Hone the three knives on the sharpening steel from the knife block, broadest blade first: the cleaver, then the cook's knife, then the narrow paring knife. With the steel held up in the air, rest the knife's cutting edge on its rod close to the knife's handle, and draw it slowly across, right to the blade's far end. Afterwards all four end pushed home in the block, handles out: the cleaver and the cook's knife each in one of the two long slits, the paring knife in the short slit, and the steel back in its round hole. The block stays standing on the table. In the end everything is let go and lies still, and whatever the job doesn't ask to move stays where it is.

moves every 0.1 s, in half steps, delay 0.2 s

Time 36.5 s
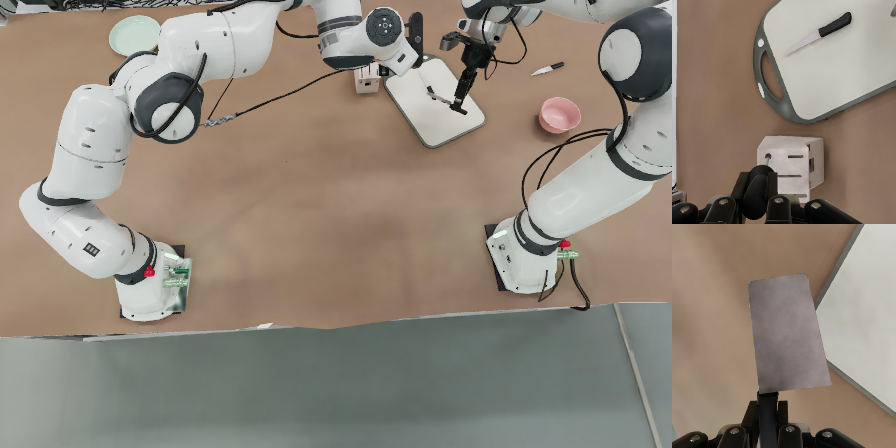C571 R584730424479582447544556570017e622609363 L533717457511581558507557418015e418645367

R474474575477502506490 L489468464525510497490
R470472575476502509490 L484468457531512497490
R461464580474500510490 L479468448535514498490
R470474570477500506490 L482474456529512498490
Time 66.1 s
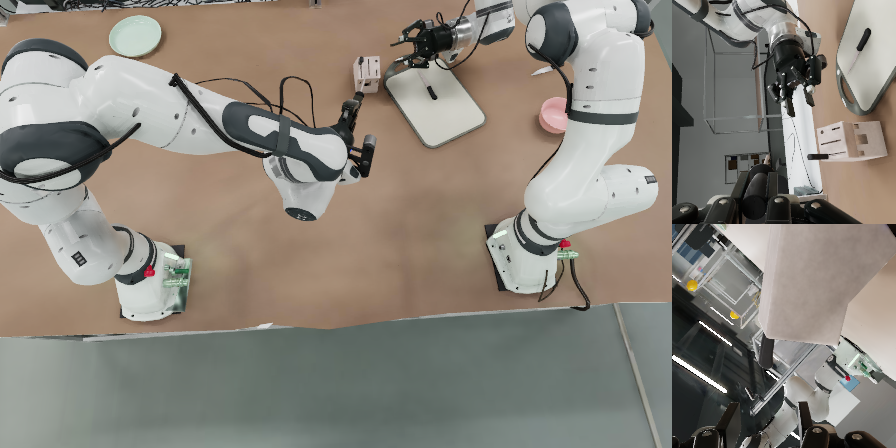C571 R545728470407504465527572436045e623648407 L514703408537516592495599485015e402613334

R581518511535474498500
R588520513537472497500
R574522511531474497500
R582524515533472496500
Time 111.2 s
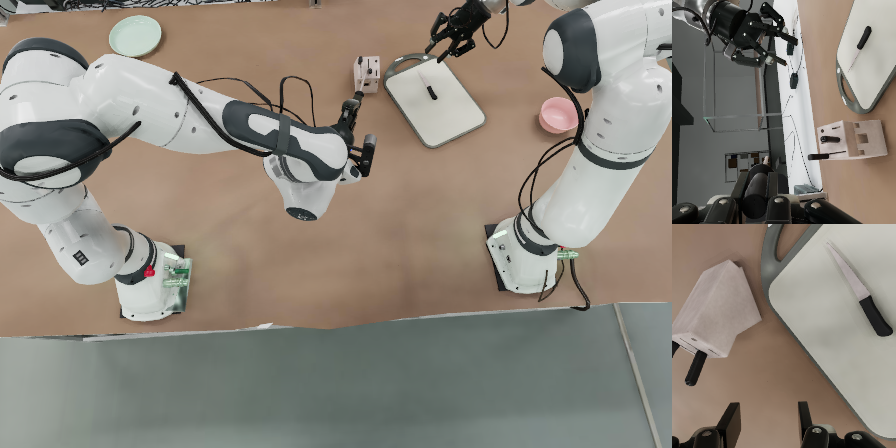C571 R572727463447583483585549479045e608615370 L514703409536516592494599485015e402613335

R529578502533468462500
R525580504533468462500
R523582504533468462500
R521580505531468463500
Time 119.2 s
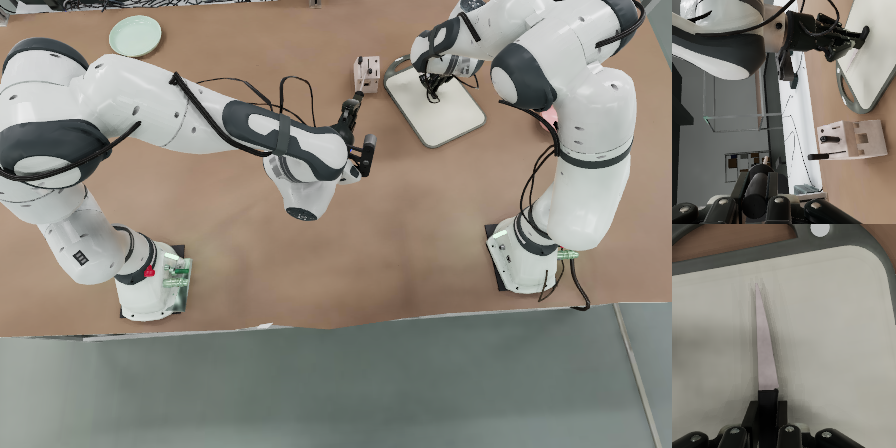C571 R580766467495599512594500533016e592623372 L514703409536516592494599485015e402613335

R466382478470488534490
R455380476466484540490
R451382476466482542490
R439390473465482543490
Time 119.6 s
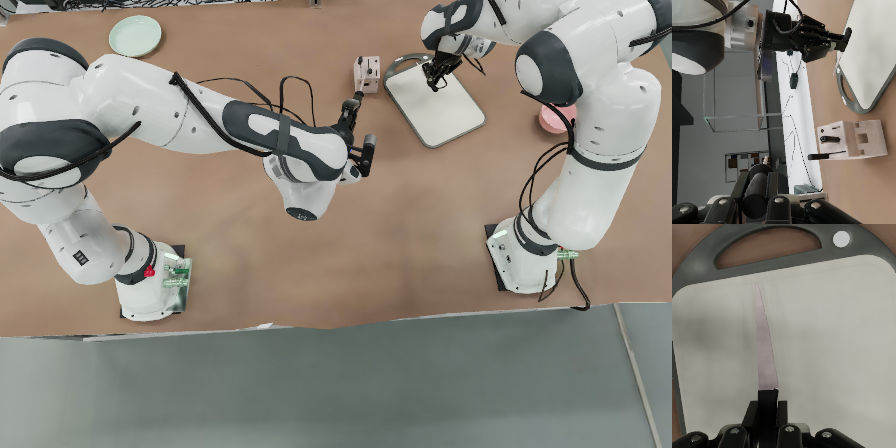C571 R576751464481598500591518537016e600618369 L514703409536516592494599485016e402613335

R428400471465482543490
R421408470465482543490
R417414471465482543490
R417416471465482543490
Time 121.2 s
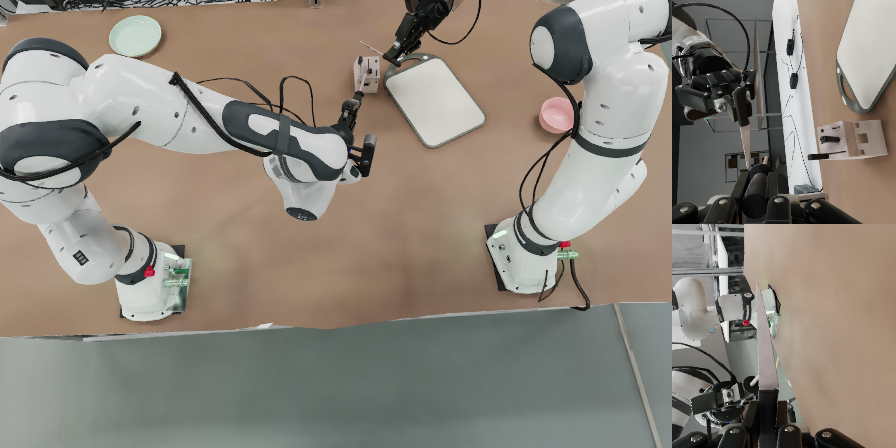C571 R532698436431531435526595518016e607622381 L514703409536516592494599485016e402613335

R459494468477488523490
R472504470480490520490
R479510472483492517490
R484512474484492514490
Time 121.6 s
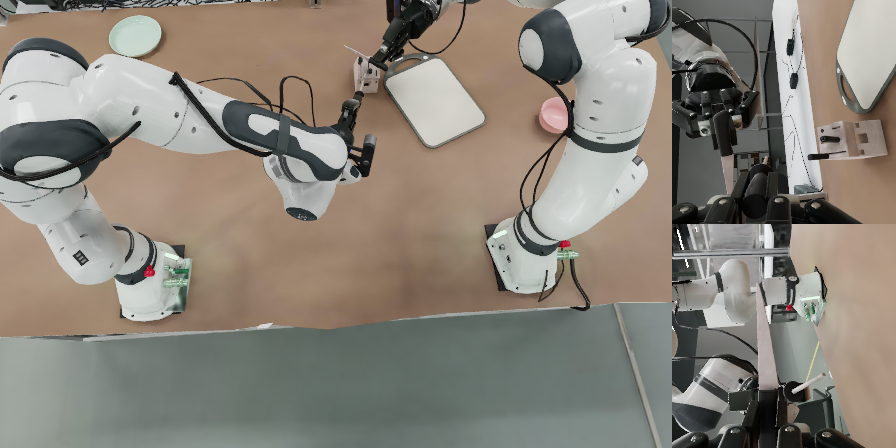C571 R524695429433516428513599510016e605626384 L514703409536516592494599485016e402613335

R490510484486496509490
R496512489488496507490
R499514492491498505490
R501516491491498503490
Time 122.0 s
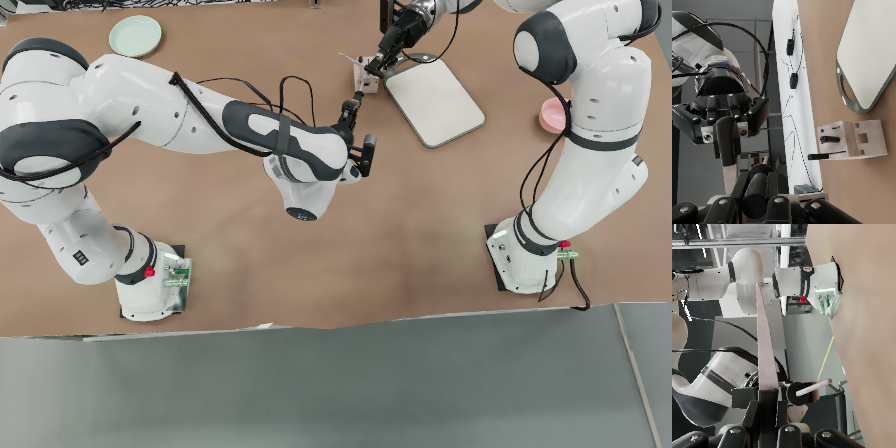C571 R522696425434510425508599507016e603627385 L514703409536516592494599485016e402613335

R501518491491498503490
R500518489491498503490
R500520489492500503490
R499516492492500503490
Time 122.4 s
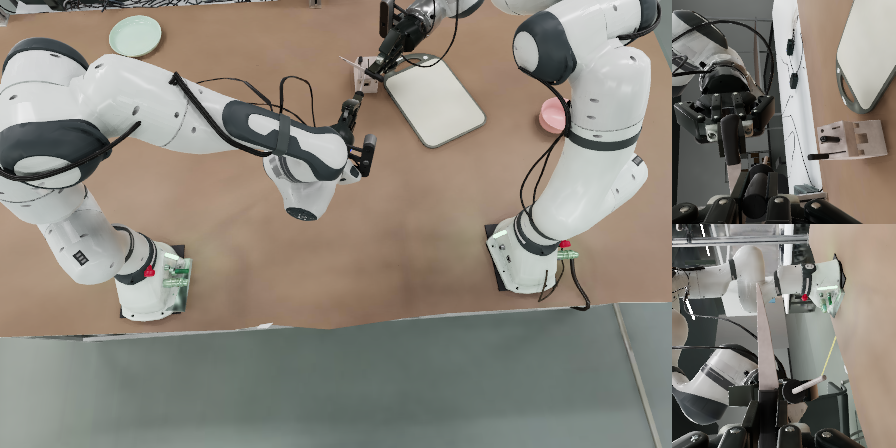C571 R522697423434509425507600506016e603627385 L514703409536516592494599485016e402613335

R499514496492500503490
R497510499494500500490
R496508501494500500490
R495506504
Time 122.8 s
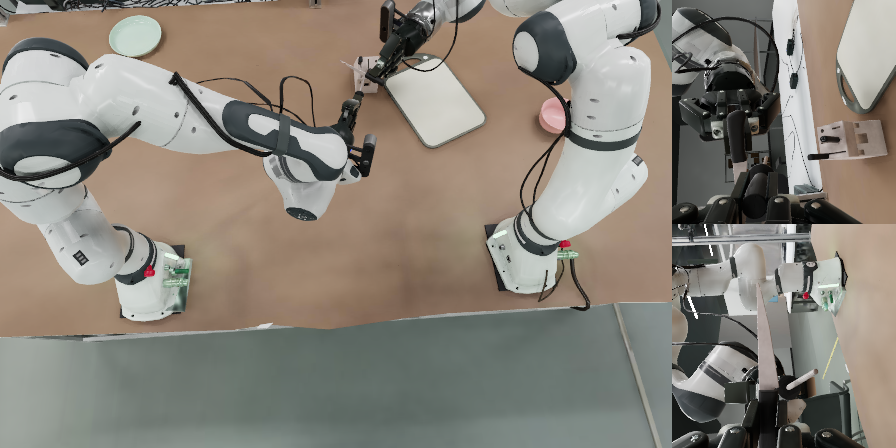C571 R523699422434508425506600505016e603627386 L514703409536516592494599485016e402613335

R495506504
R495506504
R497506503
R500502504
R500500504
R501496504
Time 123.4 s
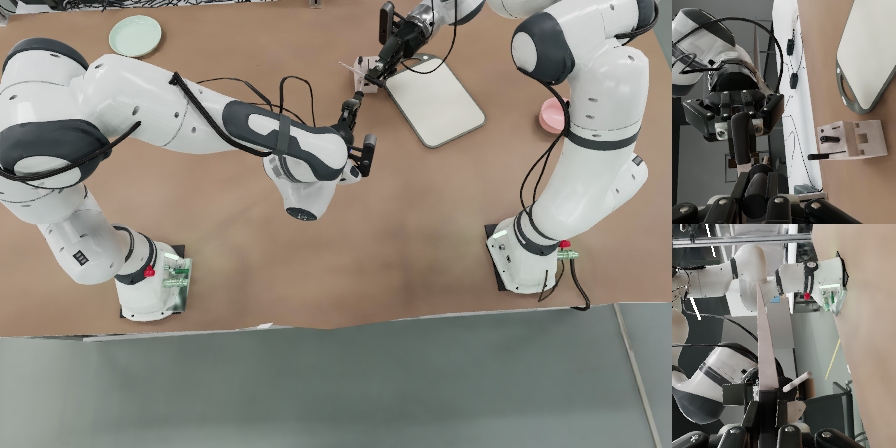C571 R522700422434506425506600503016e603628386 L514703409536516592494599485016e402613335

R500494504
R499494503
R499496503
hold
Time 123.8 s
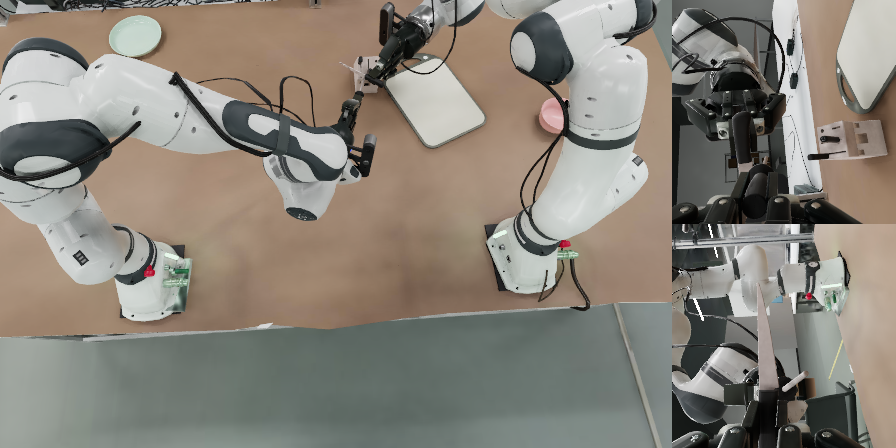C571 R522700422434506425506600502016e603628387 L514703409536516592494599485016e402613335

hold
hold
R502504499
hold
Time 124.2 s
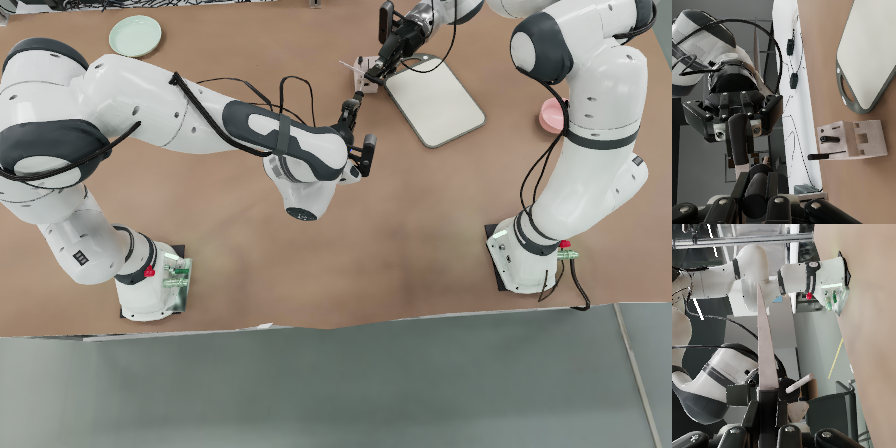C571 R522699422434506425506600502016e603628387 L514703409536516592494599485016e402613335

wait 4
R502504499
R504510499
R505514496
R507520495
R507520495
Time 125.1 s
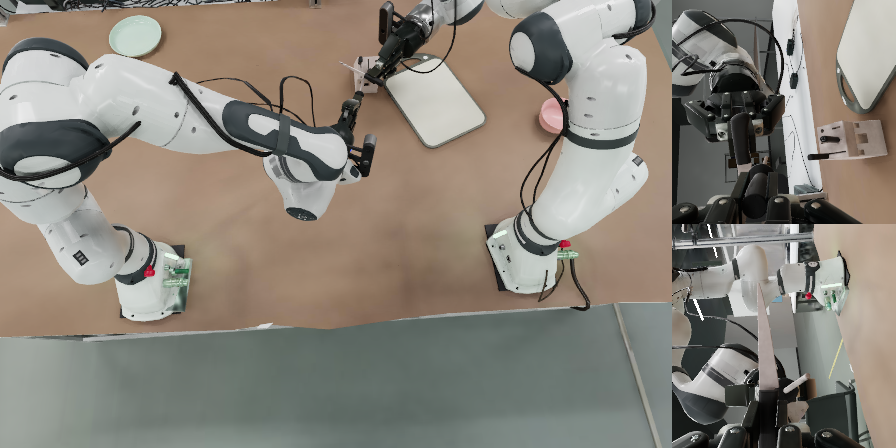C571 R522700423434506425506600502016e603629387 L514703409536516592494599485016e402613335

R506520493
R507520491
R507516491
R505512492
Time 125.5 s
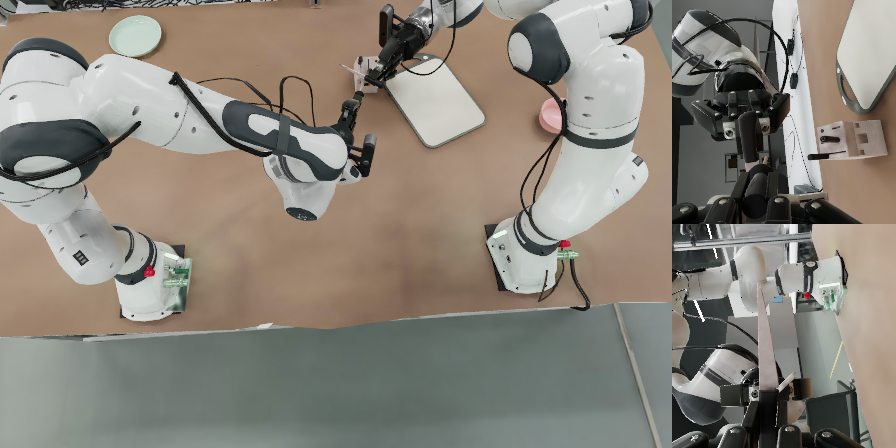C571 R523702422434505425507600501016e602630388 L514703409536516592494599485016e402613335

R505510492
R505508492
R505508492
R505508492
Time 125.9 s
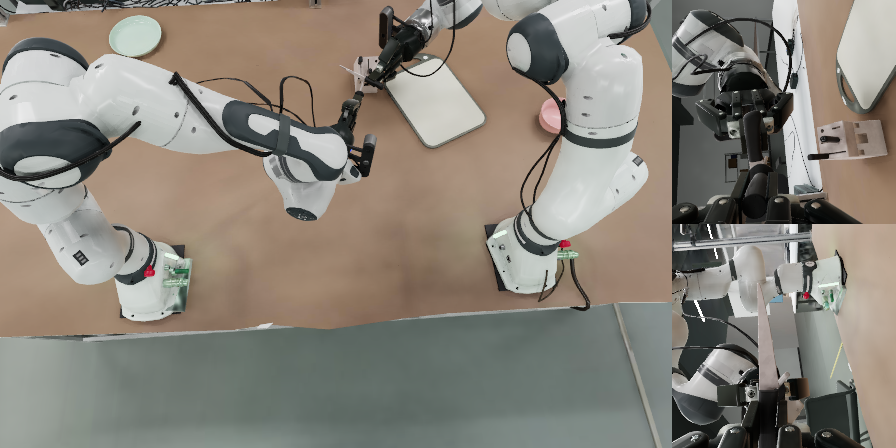C571 R523703422434505425507600501016e602630388 L514703409536516592494599485016e402613335

R505506492
R504506494
R502504495
hold
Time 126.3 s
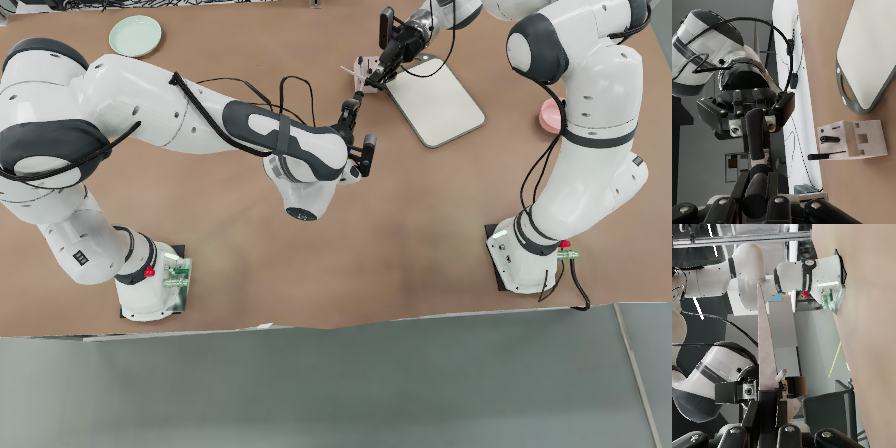C571 R523703422434505425506600502016e602630388 L514703409536516592494599485016e402613335

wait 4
R501502497
R503502497
R506504493
R508504493
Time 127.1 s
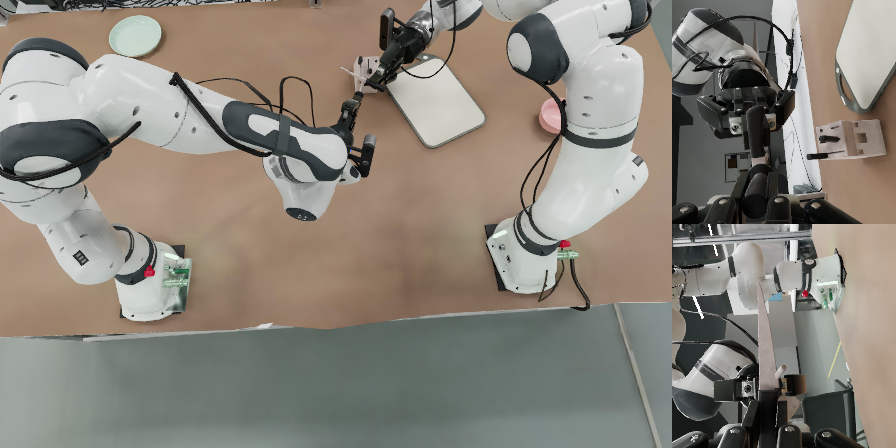C571 R523704421434505425506600502016e602630388 L514703409536516592494599485016e402613335

R510504492
R512504491
R514502491
R514502491
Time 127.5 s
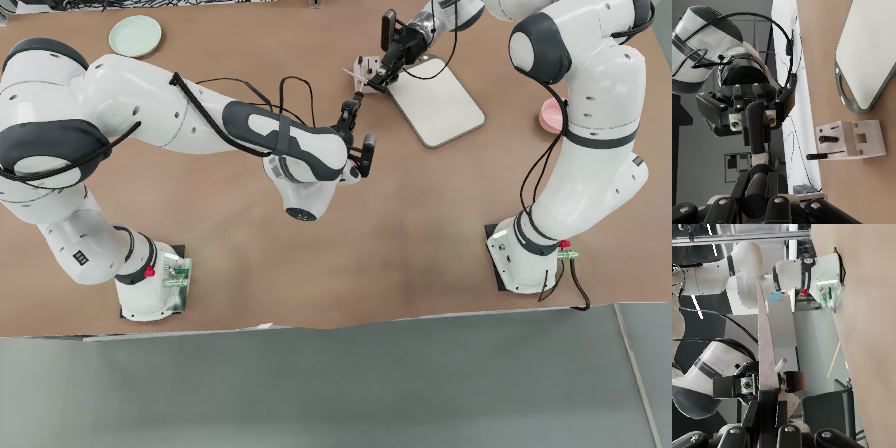C571 R525704420434506425506600502016e603629387 L514703409536516592494599485015e402613335

R516502490
R514502491
R516502490
R516502490
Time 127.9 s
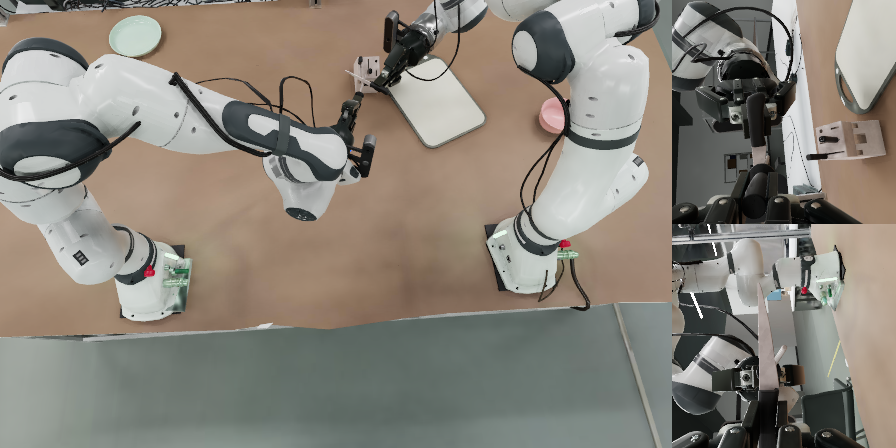C571 R527704419434506425506600502016e604628386 L514703408536516592494599485015e402613335

R516502490
R516502490
R516502490
R516504492
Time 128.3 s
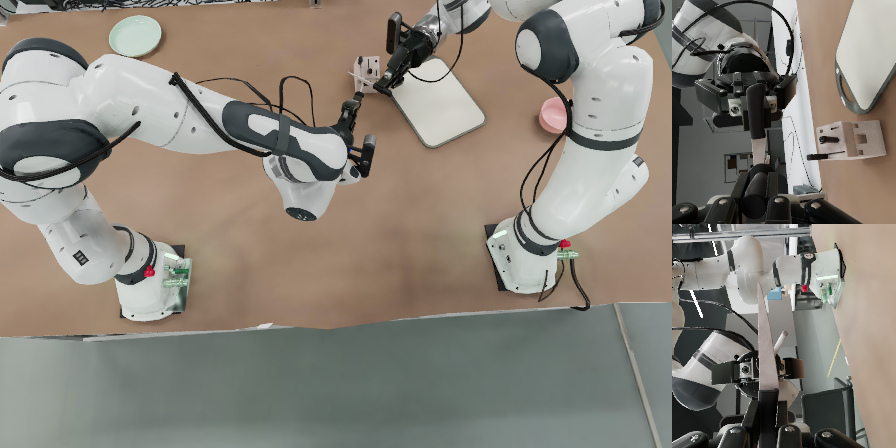C571 R528704418434505425506600502016e605627386 L514703409536516592494599485015e402613335

R516504492
R516504492
R518504491
R518504491
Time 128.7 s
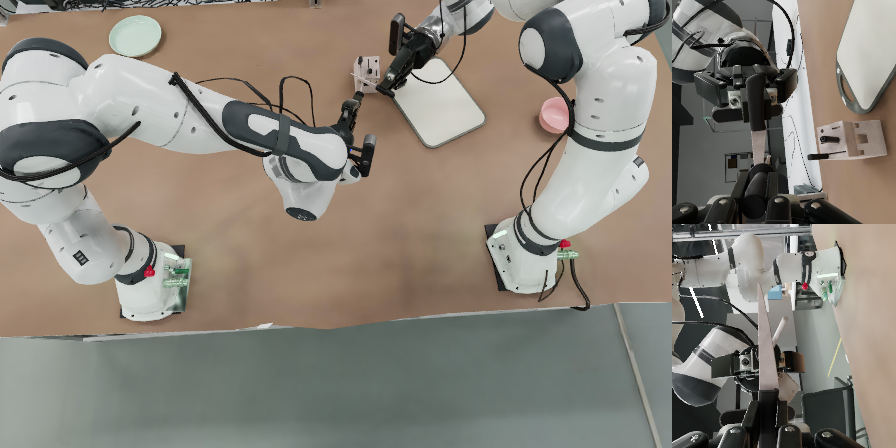C571 R530703416434505425505600502016e606625385 L514703409536516592494599485015e402613335

R518506491
R518506491
R518506491
R520506491
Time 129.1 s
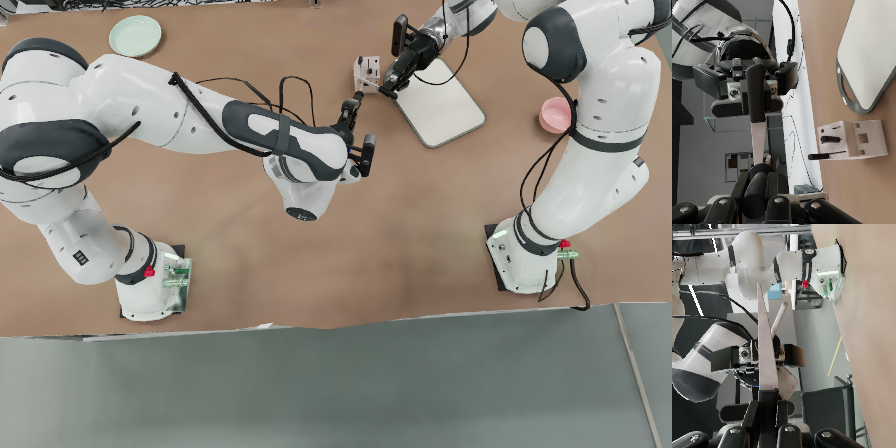C571 R532703415434505425505600503016e606624384 L514703409536516592495599485015e402613335

R520504491
R520504491
R520504491
R518504491
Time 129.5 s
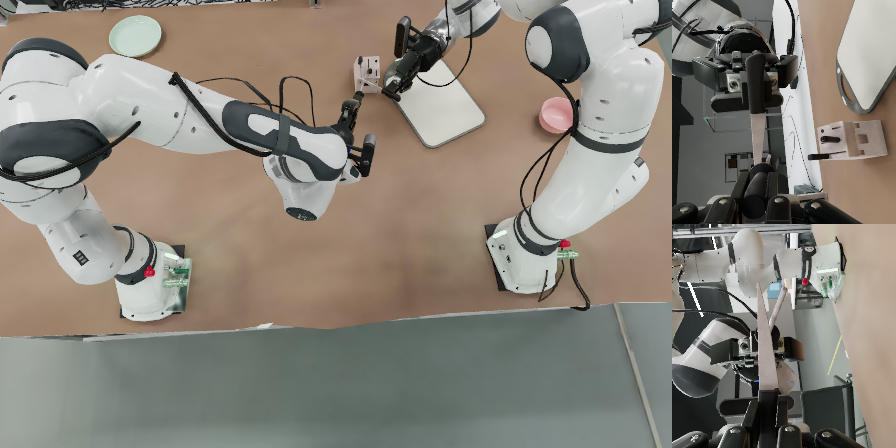C571 R534703413434505425505600503016e607623383 L514703409536516592495599485015e402613335

R518504491
R519504493
R519504493
R523504492
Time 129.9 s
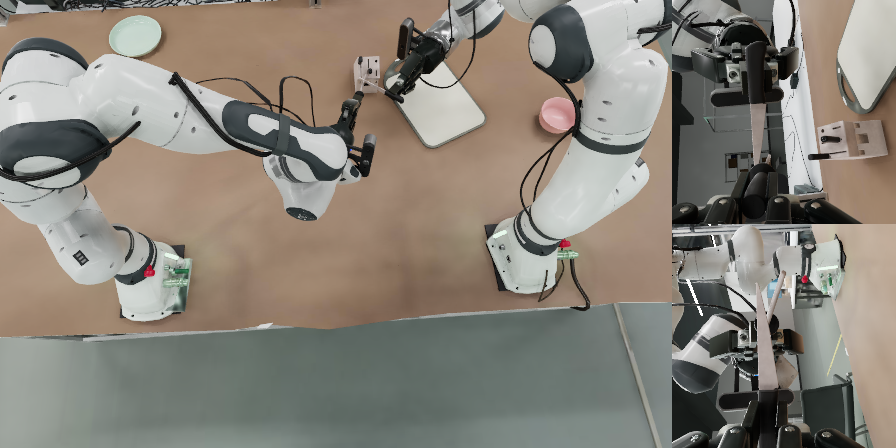C571 R536703412434506425505600503016e608622382 L514703409536516592495599485015e402613335

R524504489
R527502488
R531500485
R536494487495506498490 L501504497
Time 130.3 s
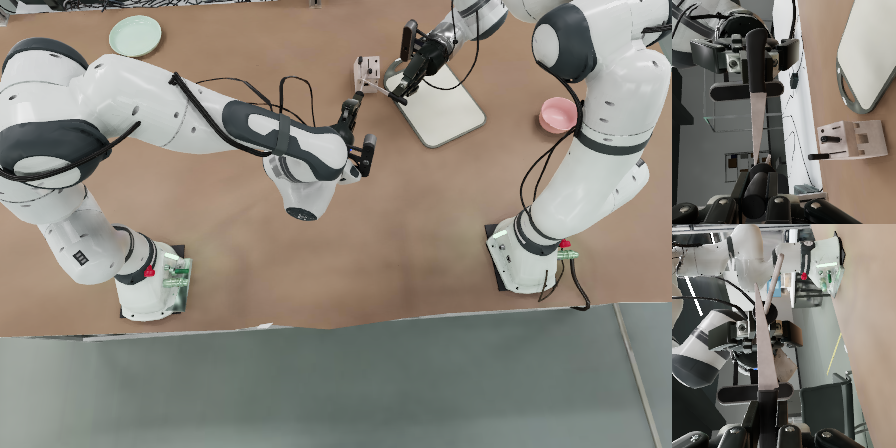C571 R538704410435506424506600503016e609621381 L514702409536515592495599486015e402613335

R541488489492510496490 L499508496
R543490508485520493490 L499508496
R545492524479530489490 L499508496
R534498547471538485490 L499508496
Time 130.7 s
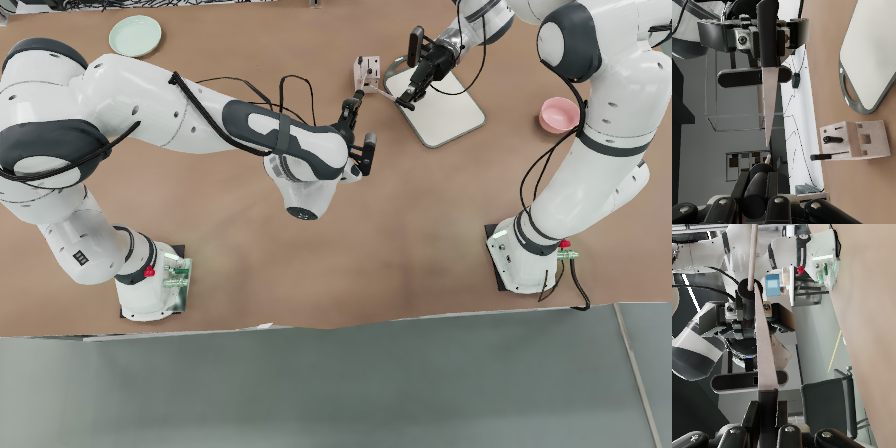C571 R544705408433505426508600500016e611620380 L514702409536515592495599486015e402613335

R522500566466542483490 L499508496
R506500581463546481490 L499508496
R496504589461546482490 L499506498
R491506591461546480490 L501504497
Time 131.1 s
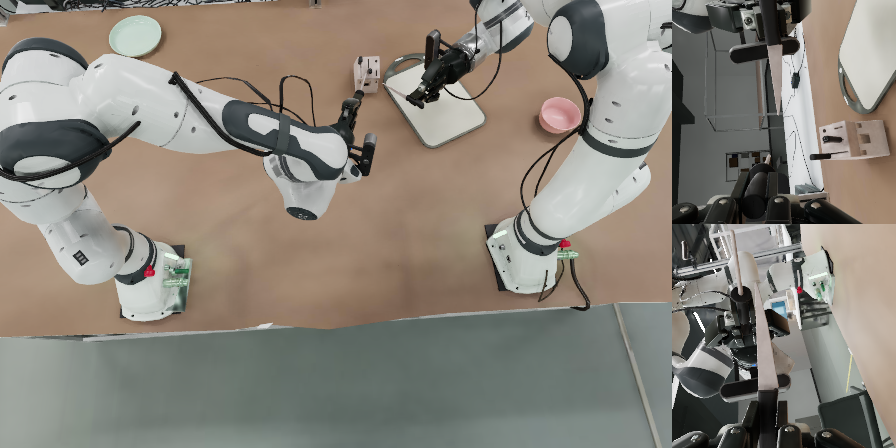C571 R550707413422503437515598485016e614619380 L514702409536515592495599486015e402613335

R487508592460544483490
R485512593460544483490
R485514593460544483490
R483516594460544483490
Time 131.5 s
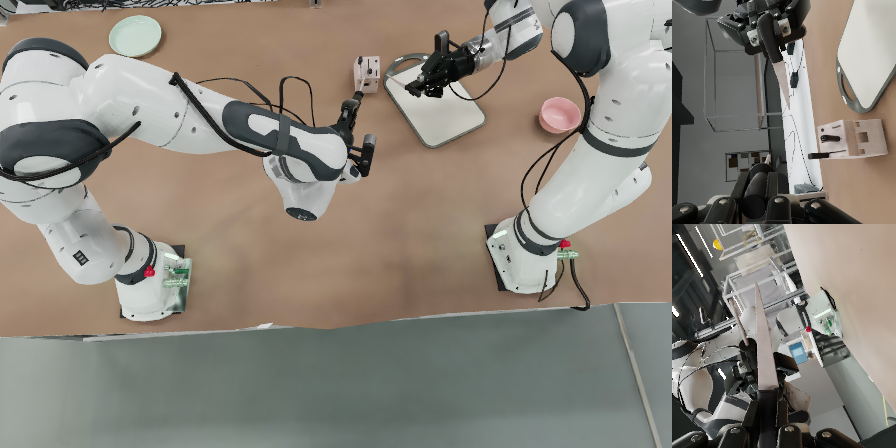C571 R548710424411502454520592465016e616619380 L513703409536516592494599485015e402613335

R483516594460546483490
R481516592460546483490
R477516589460546483490
R470516579462542484490
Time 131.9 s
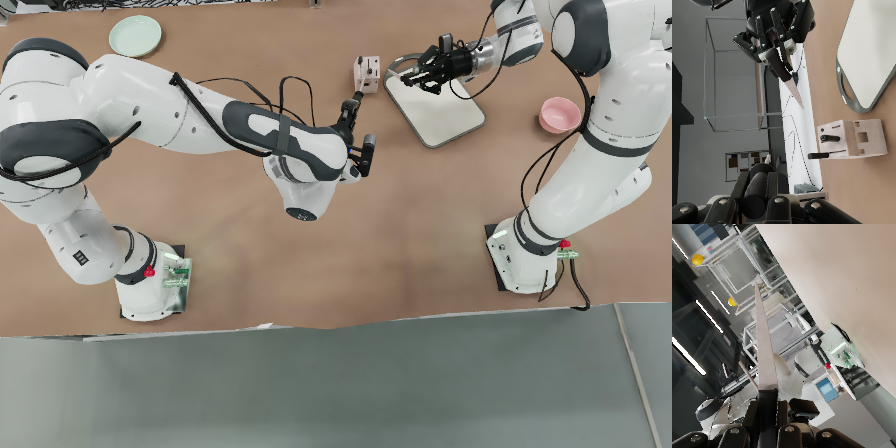C571 R547715435404505473520582446016e616619380 L513703409536516592494599485015e402613335

R463512569465538485490
R466506553472532489490
R469504543478526493490
R473500536482520496490
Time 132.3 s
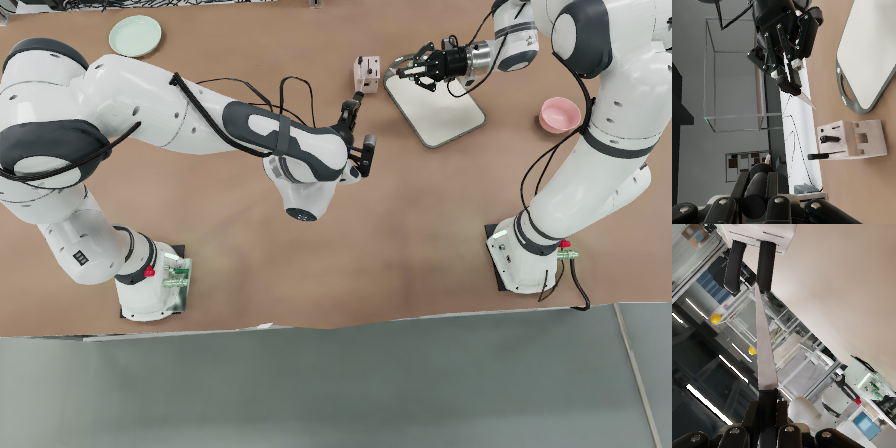C571 R543719444401512489516571431016e615618379 L514703409536516592494599485015e402613335

R476500534485516499490
R478500532487514500490
R479498531489514500490
R479500531492512501490
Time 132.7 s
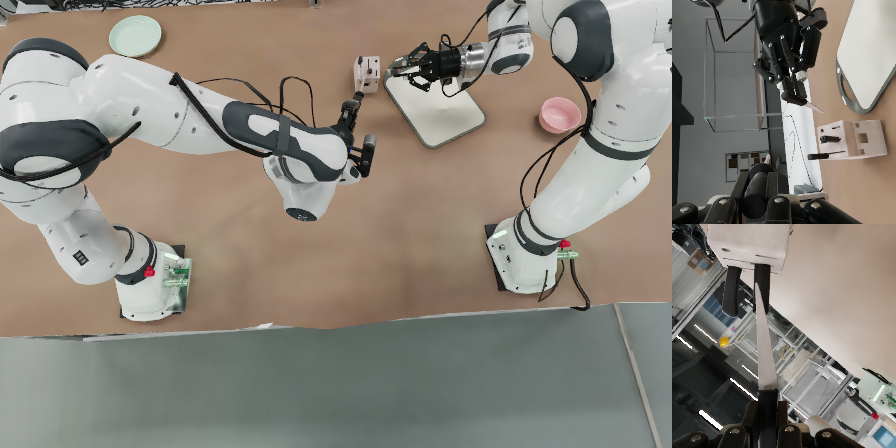C571 R540721446401514495513566426016e614617378 L514703409536516592494599485015e402613335

R479502529492510503490
R478502527494508502490
R481502528494506502490
R484502527494506502490
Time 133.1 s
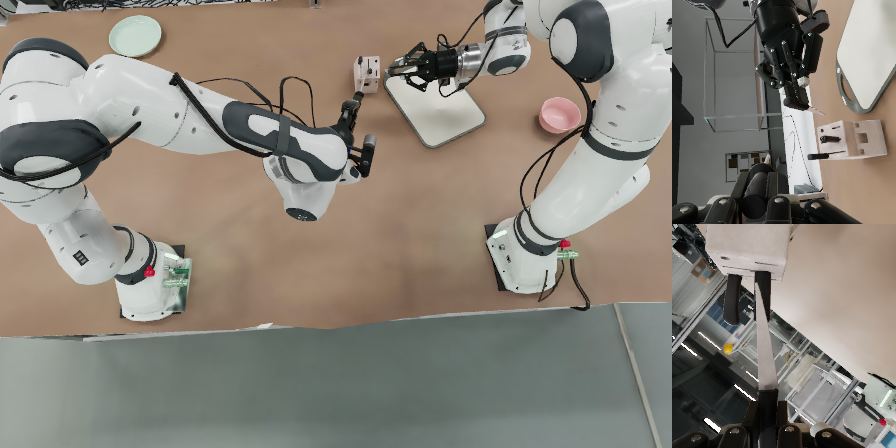C571 R538722447401515497512565425016e613617377 L514703409536516592494599485015e402613335

R487502528494506502490
R487500528495506504490
R489500528495506504490
R489500528495506504490
R490502525494504502490
